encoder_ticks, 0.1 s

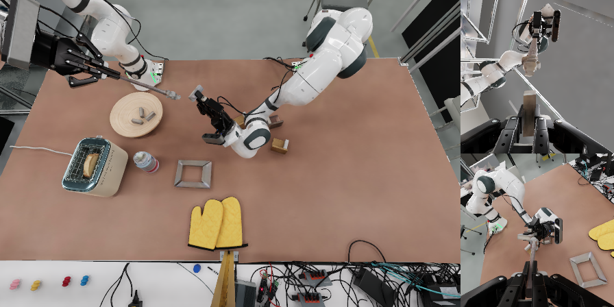R joints 79 -26 -58 -103 24 100 -51, 466 -283 560, -11 73 -68, 92 -18 -34, 8. L joints -22 55 -24 -86 -111 72 48, 410 -94 406, -34 -58 74, 38 64 67, 17. Camera 828 28 931, -35 -1 -94, 0 100 -1
2942,1748,1391,874,2325,3187,1469,8,1796,2677,1775,1071,784,2863,2592,17

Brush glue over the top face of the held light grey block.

2952,1774,1347,930,2312,3127,1472,0,1802,2660,1783,1052,792,2871,2590,0
